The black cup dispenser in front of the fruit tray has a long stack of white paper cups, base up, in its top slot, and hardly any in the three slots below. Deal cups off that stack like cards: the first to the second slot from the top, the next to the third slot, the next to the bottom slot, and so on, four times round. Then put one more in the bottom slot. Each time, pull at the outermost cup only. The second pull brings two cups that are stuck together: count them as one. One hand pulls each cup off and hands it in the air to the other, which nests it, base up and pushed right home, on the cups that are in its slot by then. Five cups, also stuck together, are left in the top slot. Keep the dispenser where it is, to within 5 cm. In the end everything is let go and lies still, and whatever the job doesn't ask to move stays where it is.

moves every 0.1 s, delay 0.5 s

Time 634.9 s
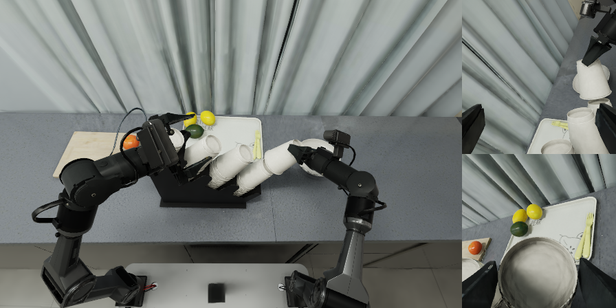C556 R556650360454545577583552520061 L488600331575520563540562432087

R498501498 L499498498
L499498498
L499498499
L499498499
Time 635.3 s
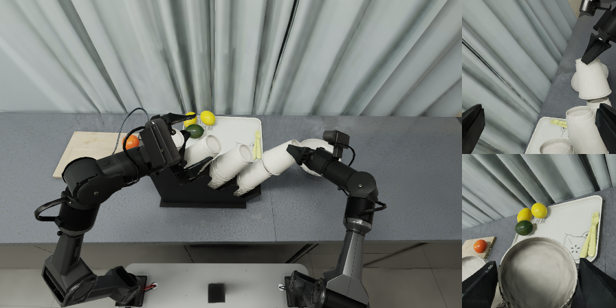C556 R554650359451543575581554522061 L489601332575521562539562432087

L499498499
R494510500 L499498499
R487520501 L498498500
R479530502 L498498500
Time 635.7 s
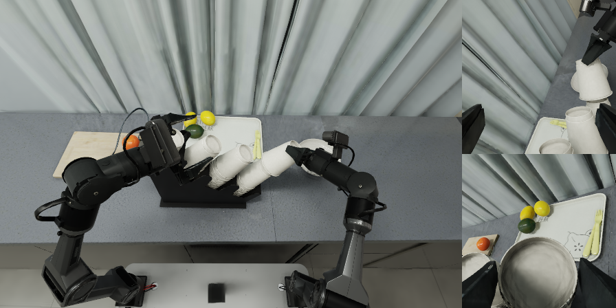C556 R553650358450544575581554523061 L489601332575521562539562432087

R475535503 L499498500
R474536504502501499500
R474535504503501498500
R480528503503501498500
R485521502
R489513501
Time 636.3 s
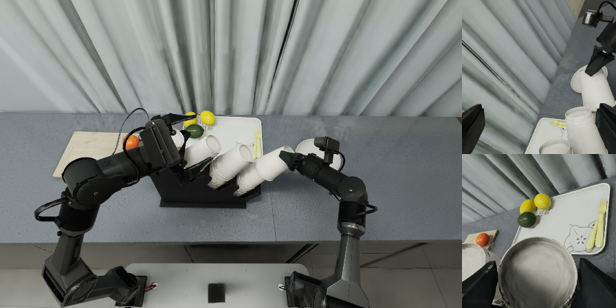C556 R548657358449544573580556522061 L489601331575521562539562432087

R491509501
R494504501
R496501500
R497502499
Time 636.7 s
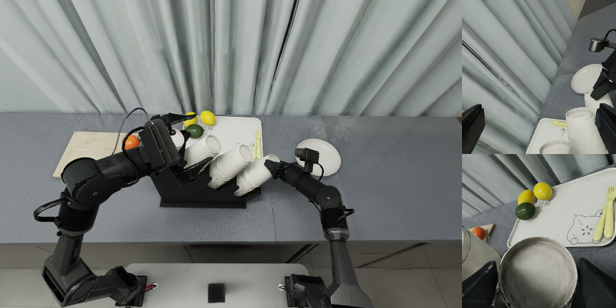C556 R540669358449544574580555523061 L489600331575521562539562432087

R497502499
R497501499
R497501499
R497502499
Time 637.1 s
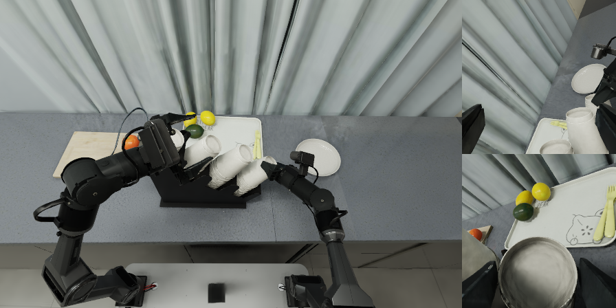C556 R538672359450543576581555522061 L489600331575521562539562432087

R498501499
R498501499
R498501499
R498501499
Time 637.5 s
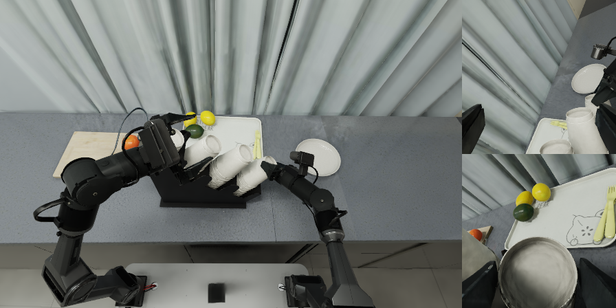C556 R538672359450542576581554523061 L489600331575521562539562432087

R498501499
hold
hold
R499501499499500500532
R499501499499500501532
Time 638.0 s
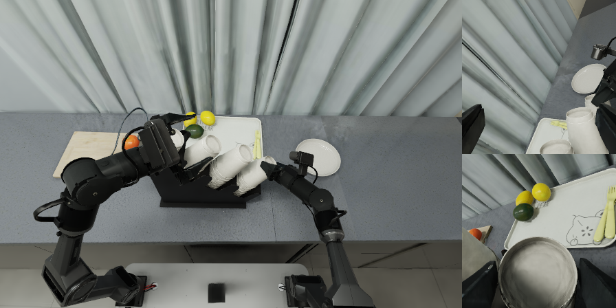C556 R538672359450542576581554523061 L489600331575521562539562432087

R501500500499501501520
R504499502
R505499502
R504499502
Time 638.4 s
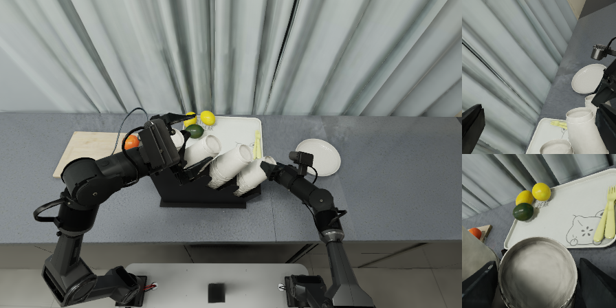C556 R537672359450543575581553524066 L489600331575521562539562432087

R504499502
R505496500
R507493499
R516482494501500499500
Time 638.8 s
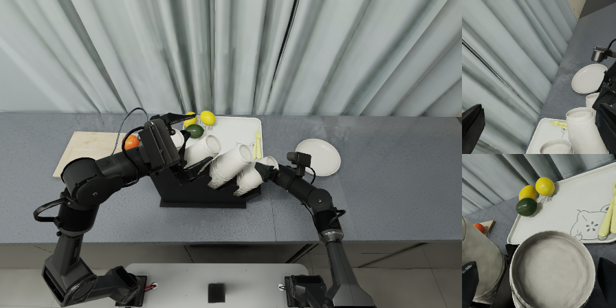C556 R536673358448544574580554524091 L489600331575521562539562432087

R524470488
R532465483
R537467481
R531476484
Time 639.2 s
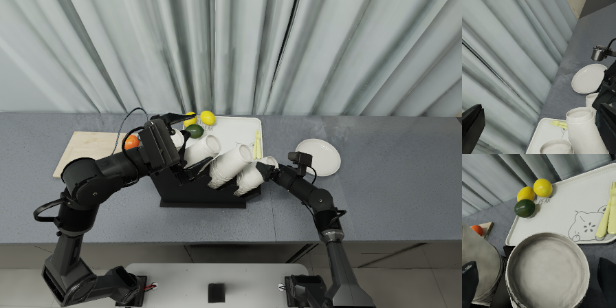C556 R537673358450544574581555523091 L489600331575521562539562432087

R523483487
R510489493502497500500
R502492497502498501500
R498493500502498502500
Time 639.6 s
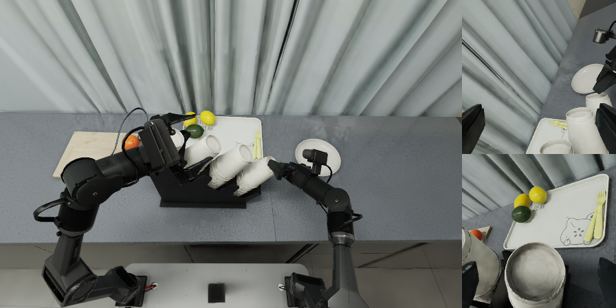C556 R547665356451544575581554521091 L489600331575521562539562432087

R497493501502498502500
R497494501502498502500
R496494501502498502500
R497496501
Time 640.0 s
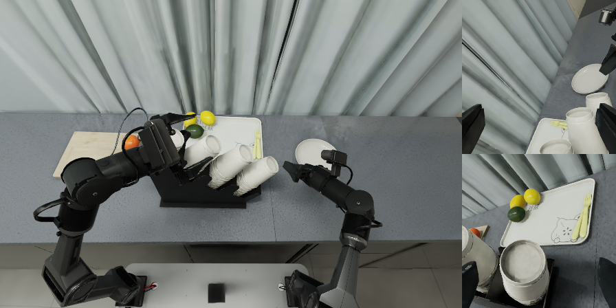C556 R556661351452546575582552521091 L489600331575521562539562432087

R498498501
hold
hold
hold
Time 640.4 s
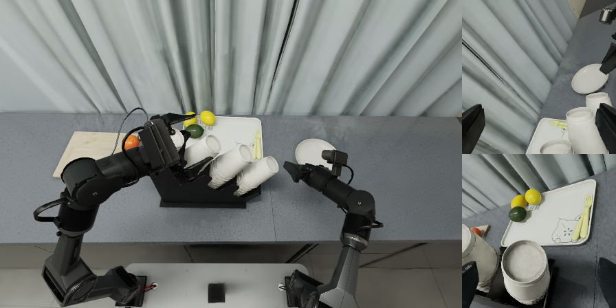C556 R556660351451545575582552522091 L489600331575521562539562432087

hold
hold
hold
hold
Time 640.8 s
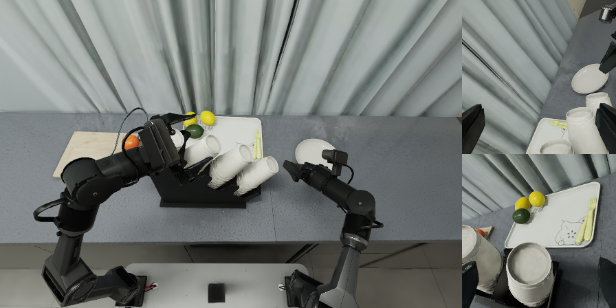C556 R555659351450543575582553524091 L489600331575521562539562432087

hold
hold
hold
hold
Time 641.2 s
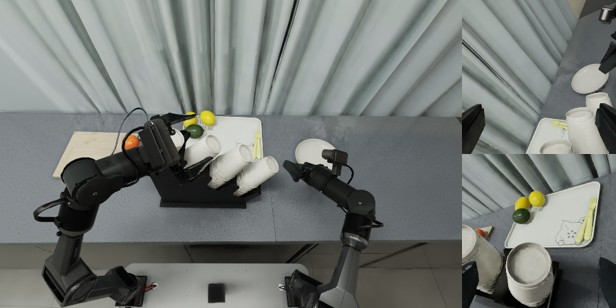C556 R555659352450543575581553523091 L489600331575521562539562432087

hold
hold
hold
hold
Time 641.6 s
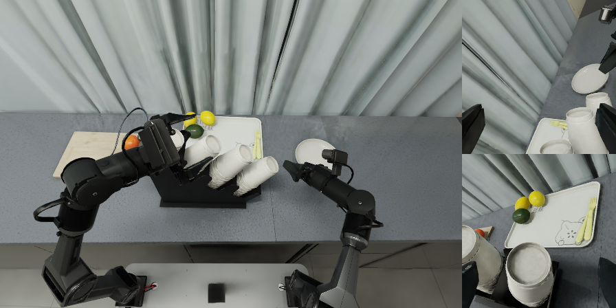C556 R555659352450543575581553523091 L489600331575521562539562432087

done
